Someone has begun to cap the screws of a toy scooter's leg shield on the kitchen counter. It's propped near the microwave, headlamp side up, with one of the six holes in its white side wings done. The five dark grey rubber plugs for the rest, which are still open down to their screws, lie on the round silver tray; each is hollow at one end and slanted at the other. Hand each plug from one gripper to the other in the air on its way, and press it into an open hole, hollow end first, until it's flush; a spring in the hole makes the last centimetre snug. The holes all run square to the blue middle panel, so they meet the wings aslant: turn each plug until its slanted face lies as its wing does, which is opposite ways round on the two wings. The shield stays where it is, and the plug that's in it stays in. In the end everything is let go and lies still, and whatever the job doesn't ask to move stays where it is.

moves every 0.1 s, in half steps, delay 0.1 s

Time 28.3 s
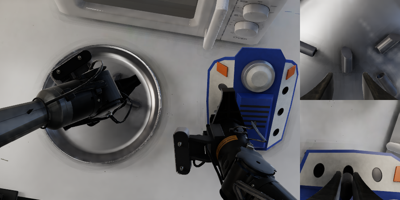C577 R533697287500584554497446584013 L476714296493599513585499553033

L499494496
L500494498
L502494498
L502494498
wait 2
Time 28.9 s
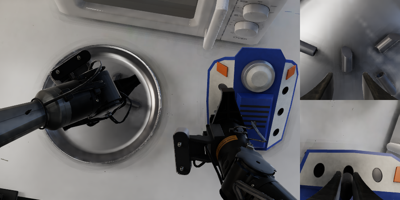C577 R533697287500584554496446584013 L476713296494599513585498553033

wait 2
R498500502 L500506500
R497500505 L500512502
R497500505498498502500 L502518502
R496498503 L502518502
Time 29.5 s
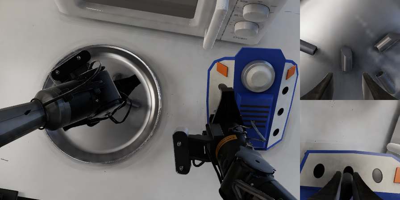C577 R533697288500584554497446584013 L476713296494599513584498554033

R499504504 L502522502
R499510506 L502522500
R501510508 L502522500
R503512508 L502524500
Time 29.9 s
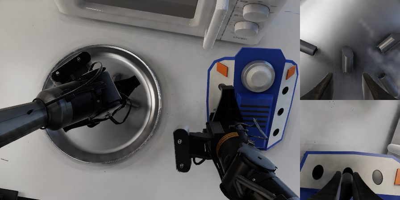C577 R532698289499585553496447585013 L476715296494599512584499554033

R505512507 L500526500
R505512503 L500522502
R506512501 L500524502
R510510500 L501526504
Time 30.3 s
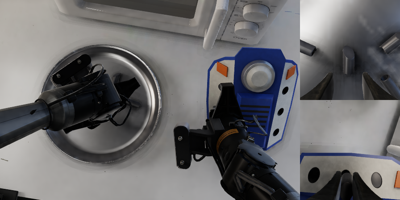C577 R533699290498585553497447584013 L476717295494599512584499554033

R510510498 L501522504
R509510503 L501522504
R505512505 L501524504
R505510503 L499522504
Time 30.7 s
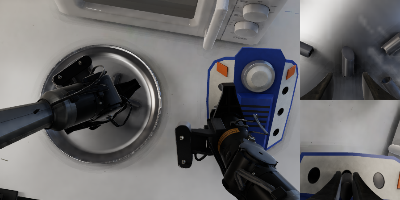C577 R533700290498585553497447585013 L477719295494599512584499555033

R503512506 L496520503502500502500
R501514506 L496518501
R501512506 L496516501
R502508502 L498514502
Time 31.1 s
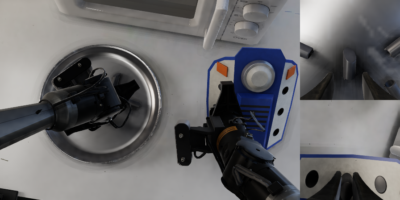C577 R533702291498585553496447585013 L476720295494599512583498556033

R502504500 L498512502
L499512504
L498512502
L499510504
